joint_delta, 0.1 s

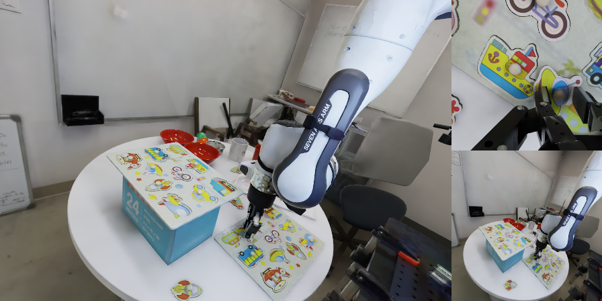R joints 4 46 -1 -133 -3 179 -31, 464 33 26, 0 0 -100, -61 79 0, 31. Camera 254 499 485, 56 -72 -42, -69 -68 24

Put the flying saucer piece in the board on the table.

R499496500497500500499499
